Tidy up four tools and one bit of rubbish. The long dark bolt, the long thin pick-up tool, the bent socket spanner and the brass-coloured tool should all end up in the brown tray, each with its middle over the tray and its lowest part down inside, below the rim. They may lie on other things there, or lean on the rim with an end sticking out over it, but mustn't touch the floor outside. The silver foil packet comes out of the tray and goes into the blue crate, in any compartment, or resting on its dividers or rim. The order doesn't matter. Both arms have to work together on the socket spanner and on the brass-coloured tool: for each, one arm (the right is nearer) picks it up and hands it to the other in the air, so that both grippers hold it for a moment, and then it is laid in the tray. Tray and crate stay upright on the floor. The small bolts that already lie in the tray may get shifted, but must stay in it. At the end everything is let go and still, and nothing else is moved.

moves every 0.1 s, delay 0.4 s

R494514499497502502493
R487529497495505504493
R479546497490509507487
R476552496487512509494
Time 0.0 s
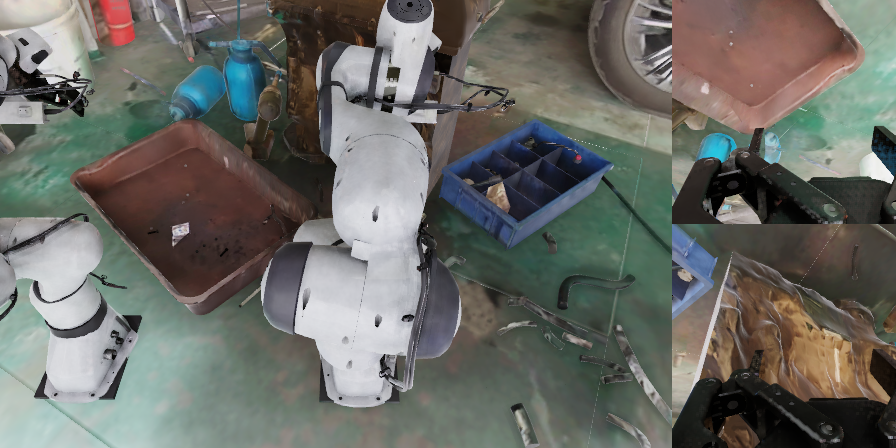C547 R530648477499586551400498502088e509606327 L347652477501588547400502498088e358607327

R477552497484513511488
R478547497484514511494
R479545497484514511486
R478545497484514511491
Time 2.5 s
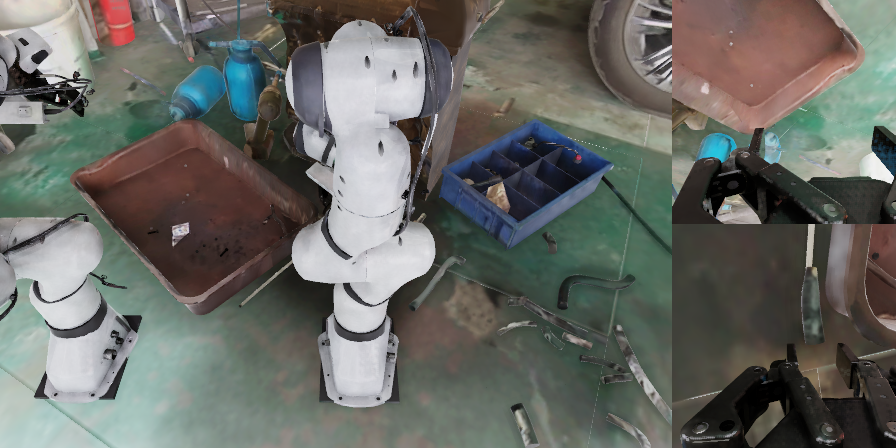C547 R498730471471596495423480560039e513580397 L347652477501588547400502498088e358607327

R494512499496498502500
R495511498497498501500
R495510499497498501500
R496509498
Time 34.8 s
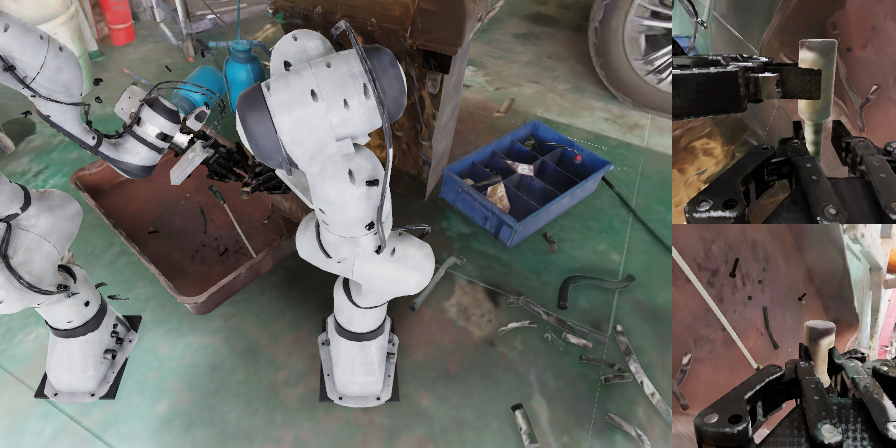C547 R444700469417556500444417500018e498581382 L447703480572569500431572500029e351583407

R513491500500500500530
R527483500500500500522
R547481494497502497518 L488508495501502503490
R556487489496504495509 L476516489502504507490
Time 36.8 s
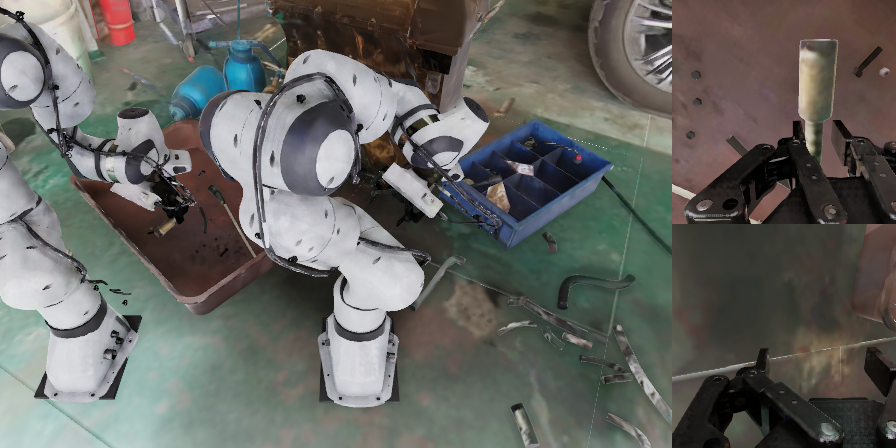C547 R535705448459591506422462550086e485586374 L388740476501600500413501550029e372583409

R551530482494506491500 L500500500500500500518
R547534484495505492500 L500500500500500500511
R531533489497504495500
R517530492497503497500
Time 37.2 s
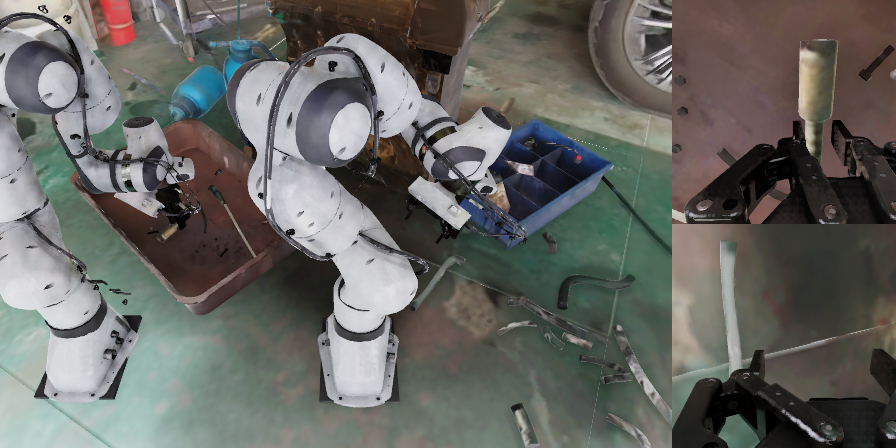C547 R561716439476597501425481564088e496582386 L388744476500600500414500550040e379585412

R505515499
R502505500
hold
hold
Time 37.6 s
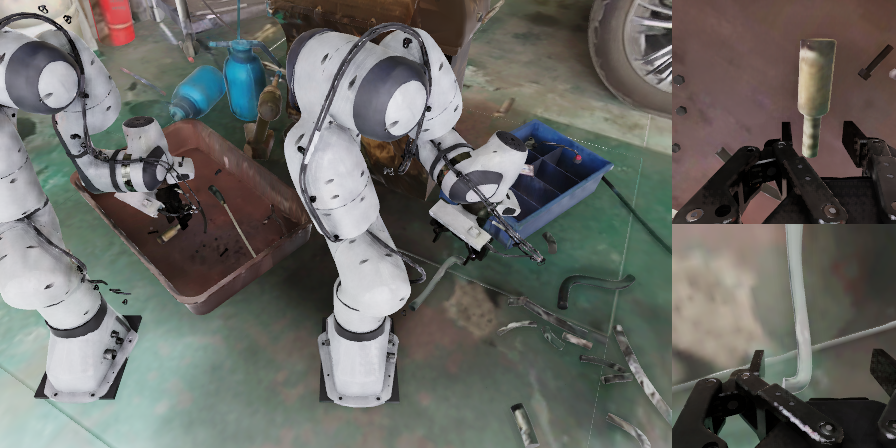C547 R572728436482598498428488568088e510580394 L388744476500600500414500550047e379585412

hold
hold
R500510498500499500475
R499521496500498500475
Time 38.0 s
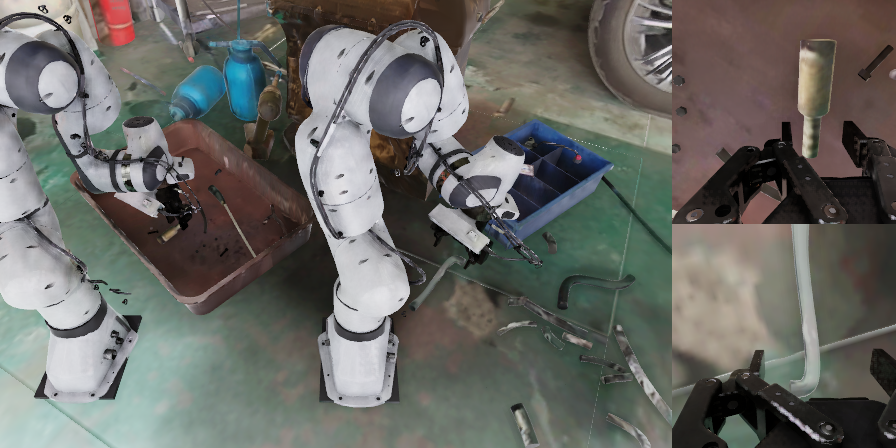C547 R572729436483598497428489568088e513580395 L388744476500600500414500550047e379585412

R499527497500498500477
R498524498500498499487
R498516500
R498514500
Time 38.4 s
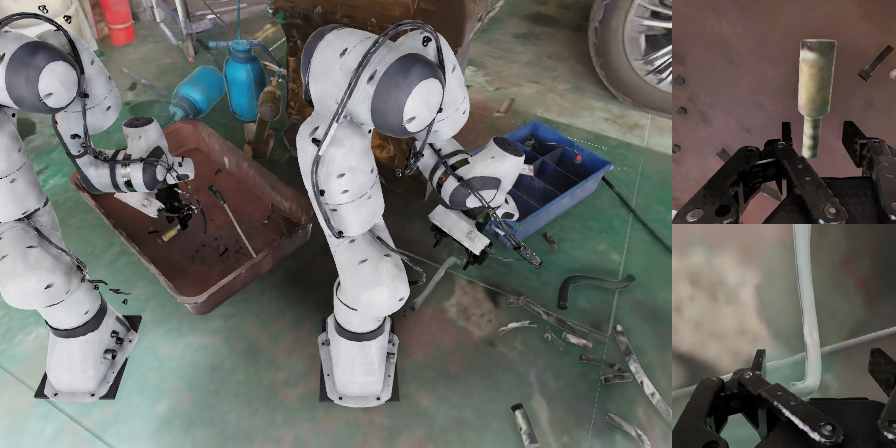C547 R572732435482598497427489567076e516580396 L388744476500600500414500550047e379585412

R499513500
R499513500
R499508500501500500460
R500503500500500500460
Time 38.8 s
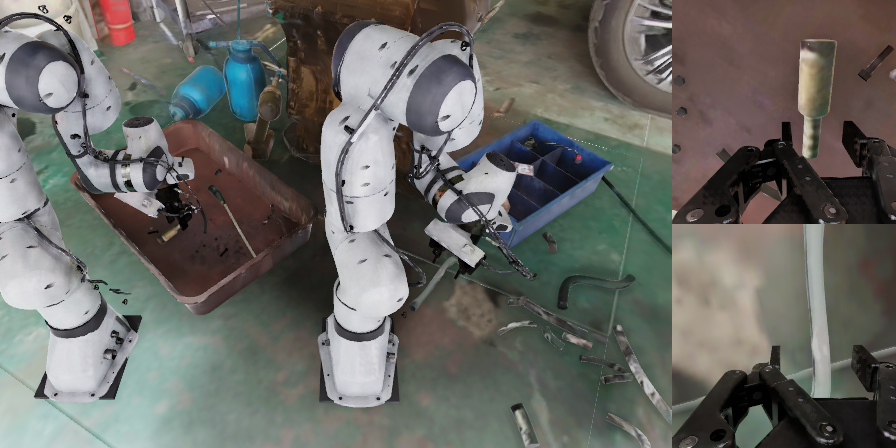C547 R571741434483598496426490566063e527581399 L388744476500600500414500550047e379585412

R500500500500500500460
R500500500500500500460
R500500500500501500460
R500500500500501500468
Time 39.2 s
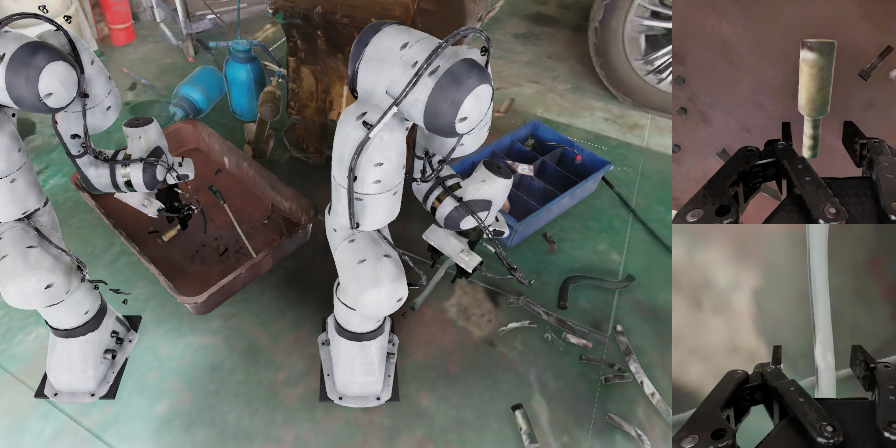C547 R570743434483598497426489566051e530582400 L388744476500600500414500550047e379585412

R500500500500500500469
R500500500500500500469
R500487500500500500469 L501486500
R500473500 L503472499
